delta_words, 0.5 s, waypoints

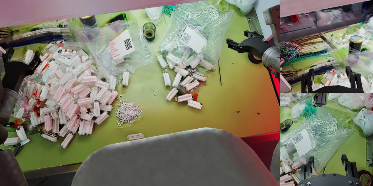R 329 716 385, -33 62 71, 91 2 41, 63. L -355 670 309, 9 24 97, 99 5 -11, 72. Camera 889, 0 97 26, 100 0 0

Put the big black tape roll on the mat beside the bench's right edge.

R right 136 down 109 near 19 tipnear 27 ccw 14 tipright 17 close 27
